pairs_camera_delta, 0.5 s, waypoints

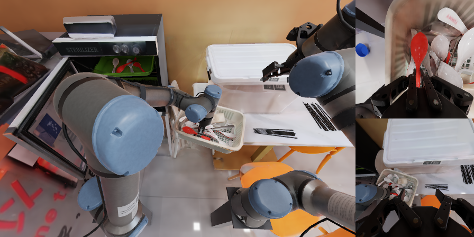R 386 -151 562, 3 20 98, 100 3 -4, 88. L 128 91 838, -9 68 72, 29 -68 68, 14. Camera 760, -2 -64 -77

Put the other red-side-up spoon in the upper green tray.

L: position x=-29 y=-60 z=-59 rotation rx=+0.2 ry=+0.3 rz=+0.1 grip=-13
